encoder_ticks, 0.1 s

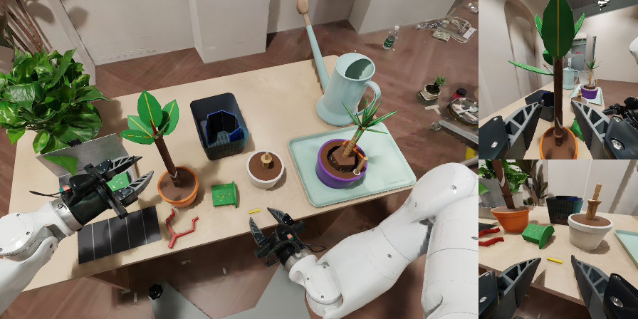R joints -20 -47 -58 -114 56 -43 -71, 345 -116 31, 87 32 -38, 34 -94 0, 51. L joints 41 -15 -11 -99 -71 -23 -33, 448 149 237, 49 -87 -9, -87 -49 0, 46. Camera 104 0 817, 48 -10 -87, -20 -98 0
1818,1508,1393,746,2686,1563,1237,51,2511,1883,1921,918,1239,1788,1670,46

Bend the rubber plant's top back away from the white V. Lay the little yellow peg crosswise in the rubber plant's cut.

1796,1513,1411,753,2674,1573,1241,52,2511,1883,1921,918,1239,1788,1670,44
